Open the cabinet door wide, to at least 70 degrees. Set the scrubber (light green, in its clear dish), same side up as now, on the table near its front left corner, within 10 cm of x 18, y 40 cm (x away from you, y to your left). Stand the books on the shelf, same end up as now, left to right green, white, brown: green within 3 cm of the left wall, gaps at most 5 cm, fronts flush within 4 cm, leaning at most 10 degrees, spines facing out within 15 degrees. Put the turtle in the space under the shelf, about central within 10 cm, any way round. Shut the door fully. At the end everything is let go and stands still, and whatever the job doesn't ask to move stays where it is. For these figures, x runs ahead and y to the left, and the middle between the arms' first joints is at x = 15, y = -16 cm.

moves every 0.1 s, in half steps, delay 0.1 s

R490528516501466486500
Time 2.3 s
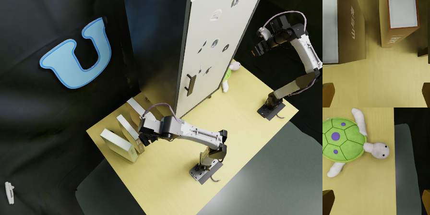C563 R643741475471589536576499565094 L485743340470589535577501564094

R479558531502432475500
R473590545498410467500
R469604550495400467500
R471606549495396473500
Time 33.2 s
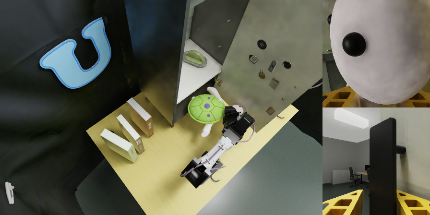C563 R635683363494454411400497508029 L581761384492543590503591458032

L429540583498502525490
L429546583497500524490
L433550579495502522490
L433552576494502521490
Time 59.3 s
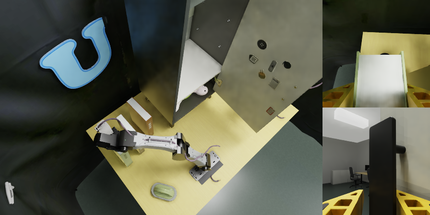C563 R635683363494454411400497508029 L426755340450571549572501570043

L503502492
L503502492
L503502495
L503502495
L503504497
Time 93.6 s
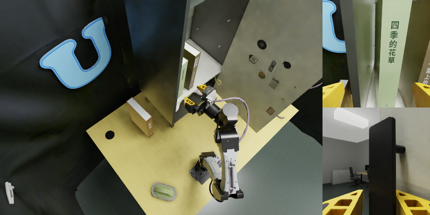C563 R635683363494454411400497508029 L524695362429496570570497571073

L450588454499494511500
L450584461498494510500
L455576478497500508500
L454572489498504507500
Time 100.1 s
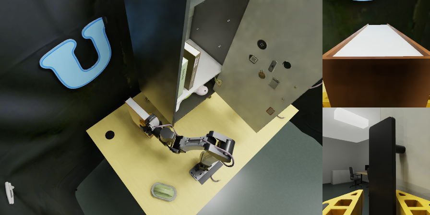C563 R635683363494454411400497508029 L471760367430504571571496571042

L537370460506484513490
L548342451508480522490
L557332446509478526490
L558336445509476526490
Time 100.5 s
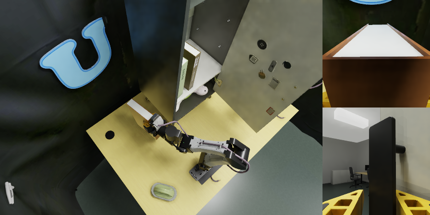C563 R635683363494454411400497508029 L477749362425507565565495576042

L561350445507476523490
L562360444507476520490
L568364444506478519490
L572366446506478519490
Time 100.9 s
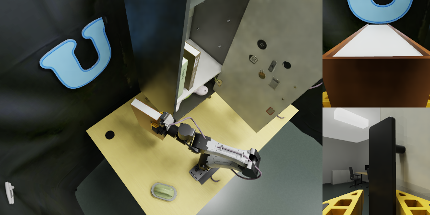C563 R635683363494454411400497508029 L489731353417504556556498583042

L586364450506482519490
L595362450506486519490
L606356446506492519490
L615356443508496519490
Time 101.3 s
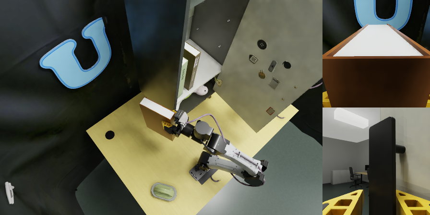C563 R635683363494454411400497508029 L504715347415504552552500585042

L622352437508502519490
L624352430508504519490
L620356431510510521490
L618362444510518521490
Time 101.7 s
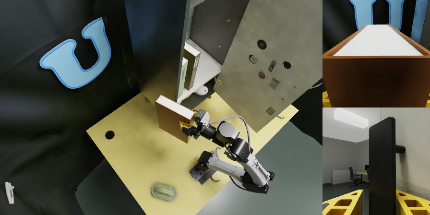C563 R635683363494454411400497508029 L524695338417500555555502583042

L603370464513532518490
L587378481515542514490
L568390505516554510490
L557398517516556507490
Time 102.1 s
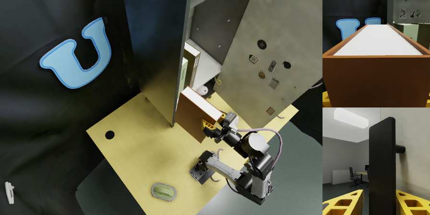C563 R635683363494454411400497508029 L541675333433489574574502567042

L538424520515546503490
L527444519511534501490
L515470511507520499490
L510482505507510499490
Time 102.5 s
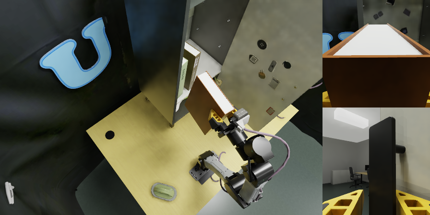C563 R635683363494454411400497508029 L546665336451484586587501550042

L506490500507504499490
L504490499506502498490
L504490499506502498490
L504490499506502498490
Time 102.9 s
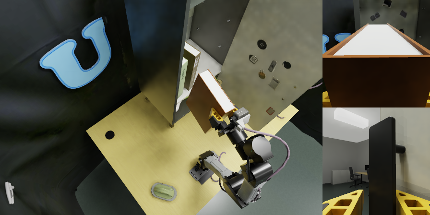C563 R635683363494454411400497508029 L547665336452484586587501549042

L504492499
L504492499
L503494500
L502496499
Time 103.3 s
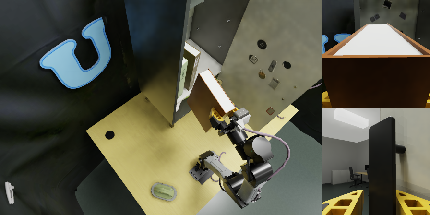C563 R635683363494454411400497508029 L547664336452483586588499548042

L502496499
hold
hold
hold
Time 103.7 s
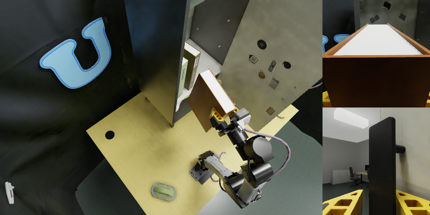C563 R635683363494454411400497508029 L547664336453482586588499548042

hold
L510492536500522500490
L520482570500542500490
L529486610497552497490
L529494636492550494490
L520506649488534492490
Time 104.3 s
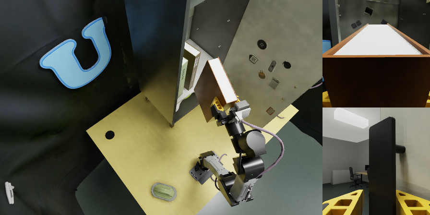C563 R635683363494454411400497508029 L551658349473478594596498527042

L512516656485520492490
L496524646485494495490
L479528632486472496490
L476532610488458495490
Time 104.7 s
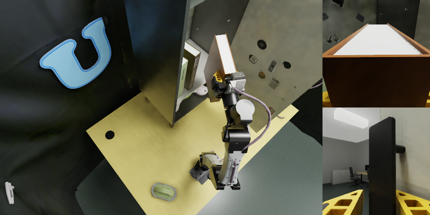C563 R635683363494454411400497508029 L555658376486485598599495514042

L472534593489448496490
L468538580489438496490
L465540570487432498490
L465548567486428499490
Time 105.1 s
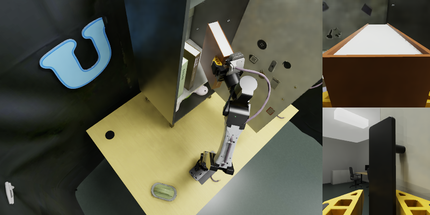C563 R635683363494454411400497508029 L555662395465488593594493535042

L467552566484428500490
L464554560484434503490
L460546545488442505490
L448530526491458505490
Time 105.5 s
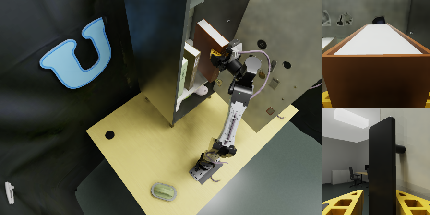C563 R635683363494454411400497508029 L554672413439494579579497561042

L439524515491470505490
L431520506495478504490
L434516504498484504490
L452528502493490504490
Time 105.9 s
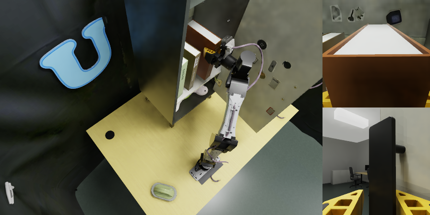C563 R635683363494454411400497508029 L546675416430494571571497570042

L469536503490496503490
L485528497493500504490
L491520489
L492506481
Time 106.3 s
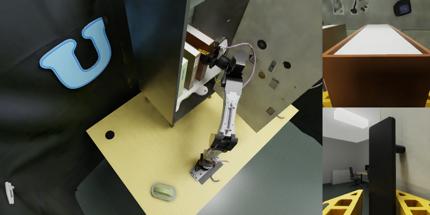C563 R635683363494454411400497508029 L541680419428495569569500572042

L492504481
L491504484
L491504484
L491504484
L491504484
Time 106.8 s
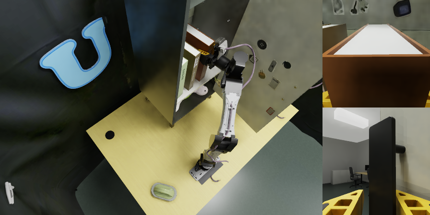C563 R635683363494454411400497508029 L541680419428495570570500572042

L491504487
L495504491
L496504495
L499504498
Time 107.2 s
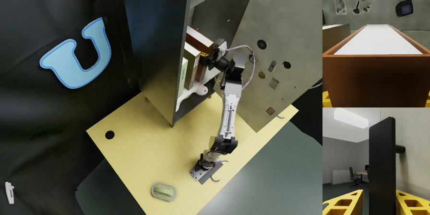C563 R635683363494454411400497508029 L541680417428495569569500572042

hold
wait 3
L500502500497498500514
L498502501497498500512
L498502501498498501511
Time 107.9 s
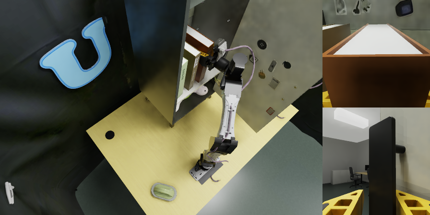C563 R635683363494454411400497508029 L540681417428496569569502572047

L500494500
L501496502
hold
L514500483502496499500
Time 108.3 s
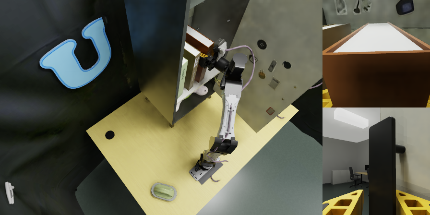C563 R635683363494454411400497508029 L540681416428495569569502573053

L530500464502494499500
L545506448499496498500
L558506439496502498500
L544514431493504498500
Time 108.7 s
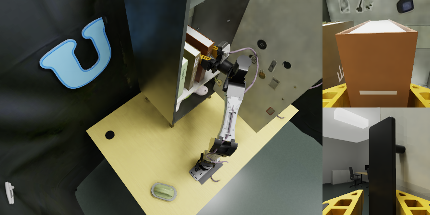C563 R635683363494454411400497508029 L546682411427496568568503573053

L528526431489506496500
L499538422486506493500
L481544416487508488500
L459552403489508481500
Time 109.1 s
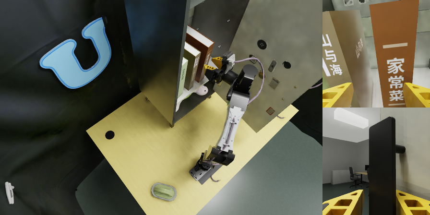C563 R635683363494454411400497508029 L547688397428505569569514571053

L447554398492510475500
L437562396494506468500
L437568399493504464500
L439576407493498461500
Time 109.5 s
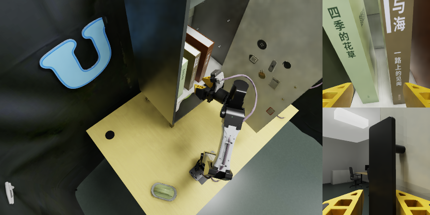C563 R635683363494454411400497508029 L535696378428518567569515570053

L440578412493494461500
L439586423490484461500
L437588427489478462500
L431588432490474461500
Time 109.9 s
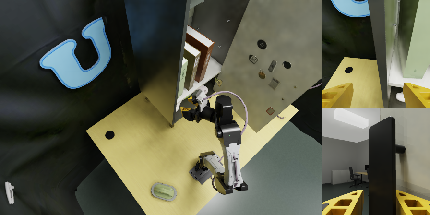C563 R635683363494454411400497508029 L518709355421536549555508583053

L424588433490470461500
L418590436491474462500
L411592439491476462500
L408596442494480463500
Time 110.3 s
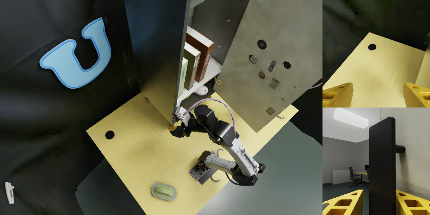C563 R635683363494454411400497508029 L502722337418553522528505596053

L408592442498482464500
L434572454502490472500
L456550467504496480500
L479526491505504490500
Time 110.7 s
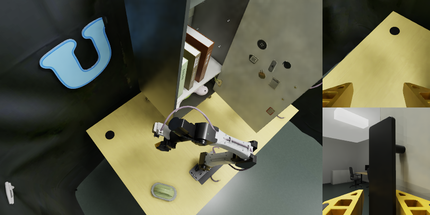C563 R635683363494454411400497508029 L488736325427568508514503599053

L492512507505506496500
L499504514504508499500
L499504511504506499500
L498504510504506499500
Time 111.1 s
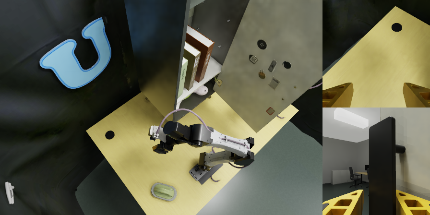C563 R635683363494454411400497508029 L488737325428569509515503599053

L498504510
L500504506
L498504504
hold
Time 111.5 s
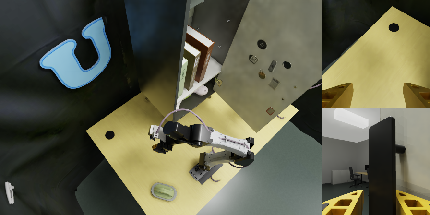C563 R635683363494454411400497508029 L488737326428569512517501599053

hold
hold
hold
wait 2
R462498490497516500500
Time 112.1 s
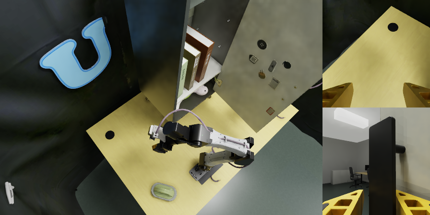C563 R635683363494454411400497508029 L487737326428569512517501598053

R426494479496532501500
R408484466494542508500
R405472460493546516500
R395472458492548518500
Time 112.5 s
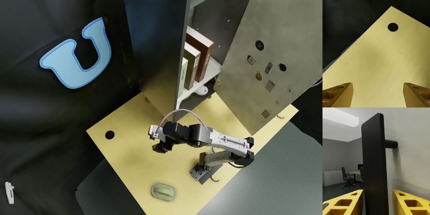C563 R624685357481456412402503520029 L487737326428569512517501598053

R385476459495550515500
R381476465495550512500
R380476471495550512500
R378478478496548511500
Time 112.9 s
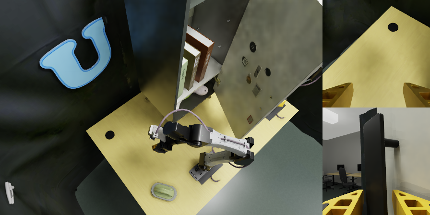C563 R604685349464455418408500540029 L487737326428569512517501598053

R375480483497548508500
R373482490497548505500
R373482496497548505500
R373484506498546504500
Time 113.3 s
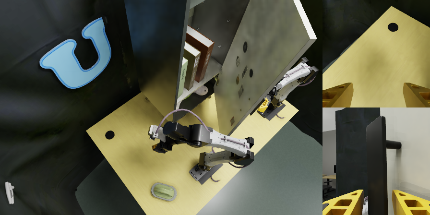C563 R583684345447455428419500559029 L487737326428569512517501598053

R373486512498546504500
R372488523498544504500
R371488534498546504500
R370492548500546503500
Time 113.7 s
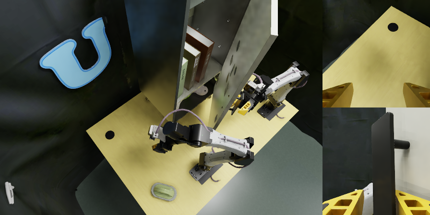C563 R564684345434455440433500574029 L487737326428569512517501598053

R373492554500546503500
R381494560500544503500
R386494564500544503500
R397494567500542503500
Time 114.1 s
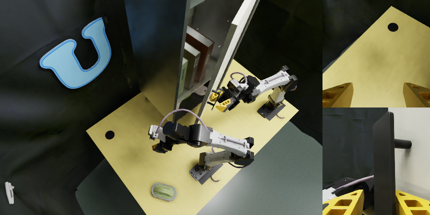C563 R544684352423456454450499586029 L487737326428569512517501598053

R405492571501538504500
R423490566500534506500
R434490562500528506500
R455490546500522506500
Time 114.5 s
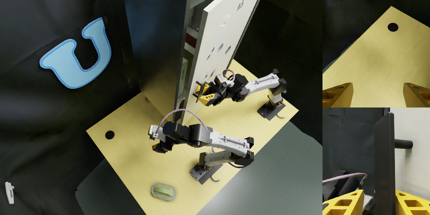C563 R531684361416455468465499594029 L487737326428569512517501598053

R471490533500516506500
R486492520500510506500
R492494512501506504500
R494496508
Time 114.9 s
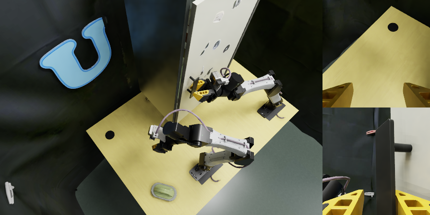C563 R528683365415454473470499595029 L487737326428569512517501598053

R494496508
R494496505
R492498507
R494500505
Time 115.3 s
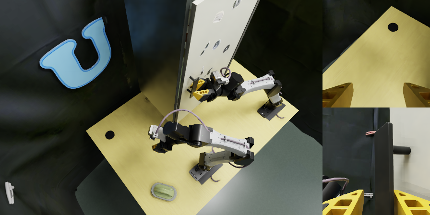C563 R527683365416453474471498596029 L487737326428569512517501598053

R497500503
hold
hold
hold
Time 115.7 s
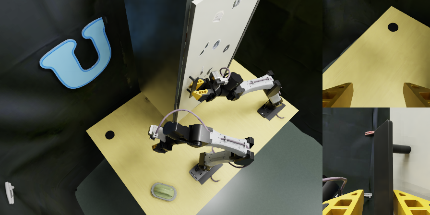C563 R527683366415453474472498596029 L487737326428569512517501598053

R494500508499502498500
R486502515
R481504521499506498500
R478506524500508497500
R478504524500508497500
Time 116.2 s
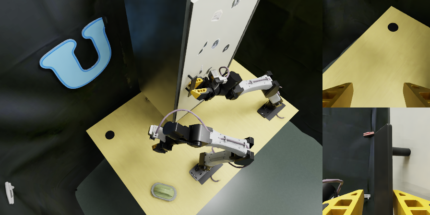C563 R525682368415453475473498596029 L487737326428569512517501598053

R481502521499508498500
R481504524499508498500
R482508528499510498500
R484510530497510497500
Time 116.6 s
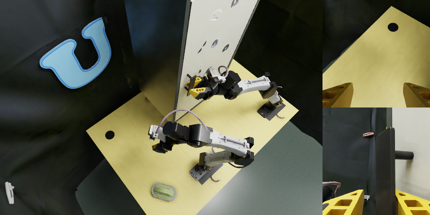C563 R524681367416452475473497596029 L487737326428569512517501598053

R484510530497510497500
R499504530497506500500
R515500529497502503500
R535502538497500500500
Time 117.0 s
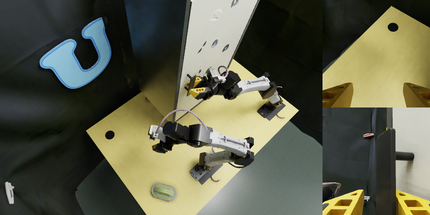C563 R524682367417451475473497596029 L487737326428569512517501598053

R558492545497498497500
R587478552497494500500
R609468554496490501500
R622468543496486501527
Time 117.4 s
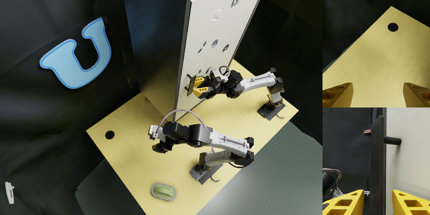C563 R532686374415454473472496596029 L487737326428569512517501598053

R627474528496482501527
R604480516496482501514
R577490510496484501500
R550496497497486500500
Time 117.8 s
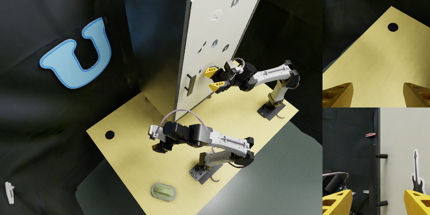C563 R546683379416453471469497595055 L487737326428569512517501598053

R532502491499488498500
R525496492497490500500
R526492493498492501500
R526492493498492501500
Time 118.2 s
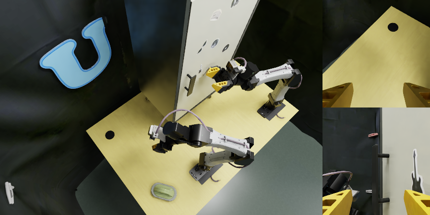C563 R547684379417454469466498594055 L487737326428569512517501598053

R526492493498492501500
R523488496498494501500
R519488497
R511494498
